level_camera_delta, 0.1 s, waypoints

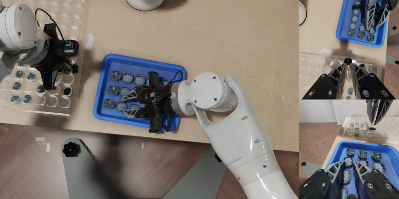R -44 853 138, -79 61 -1, -1 0 100, 25. L -182 800 228, 24 97 0, 4 0 -100, 8. Camera 869, 2 98 18, 100 -2 0

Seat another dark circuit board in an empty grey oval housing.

R500500500501501500496 L528499473500453497497
